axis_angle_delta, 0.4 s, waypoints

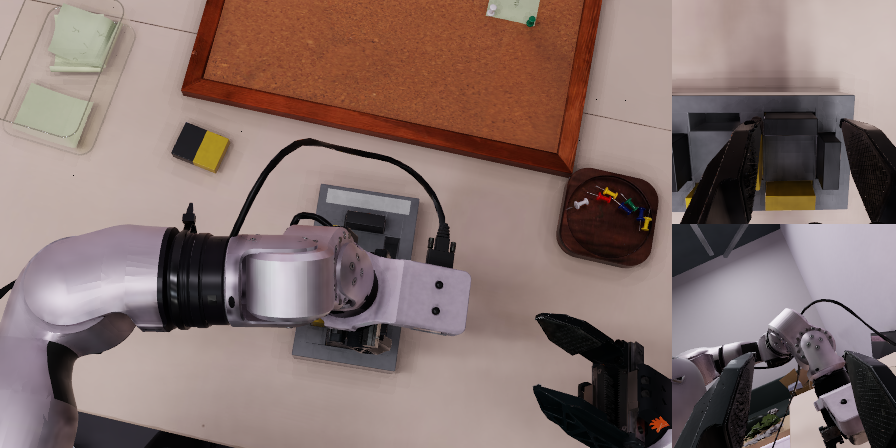R 229 -165 246, 19 84 51, 92 3 -40, 51. L 259 -55 75, 1 -35 -94, -100 -8 2, 44. Camera 143 -37 844, 23 5 -97, 23 -97 0

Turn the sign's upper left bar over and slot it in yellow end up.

right position: 0.0 0.0 0.0; rotation: 0.82 -0.23 0.52 0.1; gripper: 5.2
left position: 0.4 -0.4 0.4; rotation: -0.38 -0.92 -0.03 1.5; gripper: 4.5
